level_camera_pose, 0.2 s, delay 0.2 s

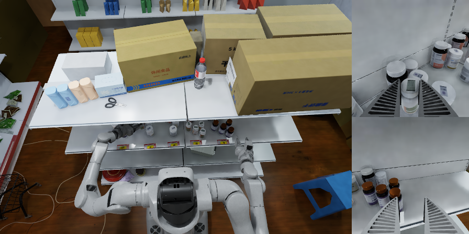R 432 1143 569, 18 46 87, 98 0 -20, 53. L -277 1194 737, 52 50 70, 80 1 -60, 38. Camera 1304, -1 84 55, 100 1 0
R608786392518546587598500480053 L431799434552550570580501440038

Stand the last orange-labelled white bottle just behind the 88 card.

R608786392518546587598500480055 L430799428552550569580501440032
